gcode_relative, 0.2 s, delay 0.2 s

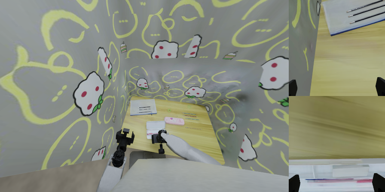R 258 -76 78, 1 0 -100, 0 100 0, 81. L 309 194 193, 80 -6 -59, -18 -97 -15, 89. Base. Camera 160 62 910, 58 -2 -82, -2 -100 1

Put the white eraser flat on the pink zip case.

T1 G91 G1 X7.5 Y3.3 Z-6.3 A-0.1 B-0.1 C0.2 S82.0
